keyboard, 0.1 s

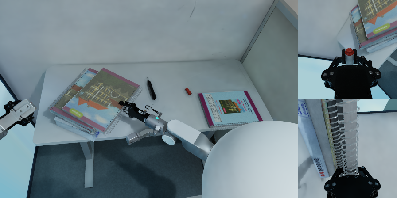R -51 795 565, -87 0 50, 0 -100 0, 19. L -359 637 430, 17 42 89, 64 64 -43, 18. Camera 920, 7 79 61, 100 -9 0

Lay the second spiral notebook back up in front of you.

R> d1 r4 w1 j1 x19 L> x18
